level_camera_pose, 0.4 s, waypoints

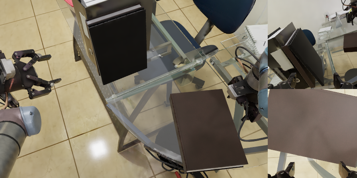R 358 746 372, 0 100 0, -30 0 95, 87. L -252 594 433, 68 46 57, 42 39 -82, 75. Camera 871, -1 86 52, 100 1 0
R590687343500600500470500595087 L437648358568546557542539418075

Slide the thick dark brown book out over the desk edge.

R599702348500600499490501600087 L437648358568546557542539418076
